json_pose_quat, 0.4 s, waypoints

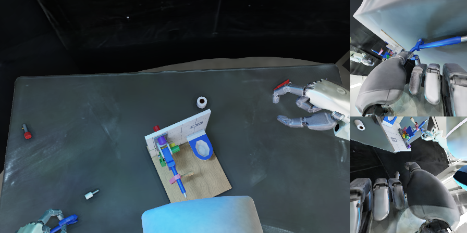R 424 -214 340, 3 78 -63, -97 -14 -21, 31, tips -43 -76 199, -39 -112 197, -20 -77 98, -1 -80 91, 17 -86 81. L 209 379 63, 33 -60 -73, 88 48 0, 13, tips -41 87 192, -42 108 192, -20 75 101, 1 78 94, 18 84 83. Camera 176 51 1037, 33 -2 -94, -6 -100 0
{"right": {"position": [0.424, -0.214, 0.340], "rotation": [0.348, -0.710, 0.558, 0.253], "gripper": 0.031, "thumb": [-0.043, -0.076, 0.199], "index": [-0.039, -0.112, 0.197], "middle": [-0.020, -0.077, 0.098], "ring": [-0.001, -0.080, 0.091], "little": [0.017, -0.086, 0.081]}, "left": {"position": [0.209, 0.379, 0.063], "rotation": [0.317, 0.473, 0.800, -0.188], "gripper": 0.013, "thumb": [-0.041, 0.087, 0.192], "index": [-0.042, 0.108, 0.192], "middle": [-0.020, 0.075, 0.101], "ring": [0.001, 0.078, 0.094], "little": [0.018, 0.084, 0.083]}}

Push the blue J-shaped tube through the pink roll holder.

{"right": {"rotation": [0.350, -0.705, 0.562, 0.255], "gripper": 0.033}, "left": {"position": [0.209, 0.379, 0.067], "rotation": [0.317, 0.473, 0.801, -0.188], "gripper": 0.000, "ring": [0.000, 0.078, 0.094]}}
